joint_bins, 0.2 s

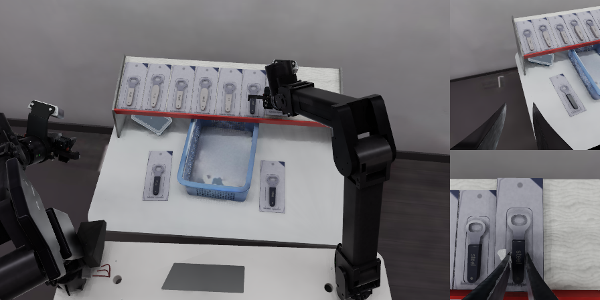R joints 22 117 80 -11 16 17, 507 -156 134, 68 -2 -74, -3 -100 0, 20. L joints 34 60 35 -23 38 35, 291 366 204, 75 -23 -62, -29 -96 0, 35. Camera -215 -36 943, 55 2 -83, 5 -100 1

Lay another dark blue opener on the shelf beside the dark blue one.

128 128 129 127 128 128 0 128 128 128 128 128 128 105
